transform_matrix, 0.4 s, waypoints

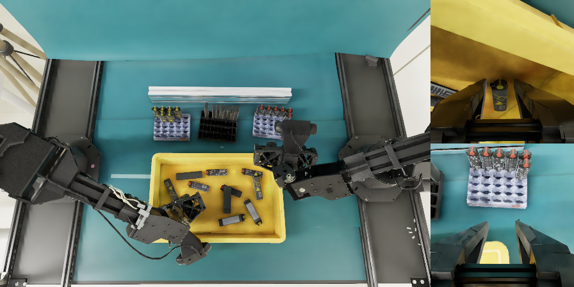R 50 -165 114, 68 -7 -73, -8 -100 3, 31. L -108 128 15, 31 15 -94, -44 90 0, 32. Camera -158 24 806, 29 -1 -96, 0 -100 1
right matrix: 0.731 -0.079 0.677 0.050 -0.039 -0.996 -0.075 -0.165 0.681 0.028 -0.732 0.114; gripper: 0.031
left matrix: -0.844 -0.440 0.307 -0.108 -0.414 0.898 0.150 0.128 -0.342 -0.001 -0.940 0.015; gripper: 0.032

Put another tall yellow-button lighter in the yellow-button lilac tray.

right matrix: 0.734 -0.074 0.675 0.048 -0.040 -0.997 -0.065 -0.164 0.678 0.020 -0.735 0.115; gripper: 0.032
left matrix: -0.839 -0.452 0.303 -0.104 -0.425 0.892 0.153 0.129 -0.339 -0.001 -0.941 0.012; gripper: 0.029
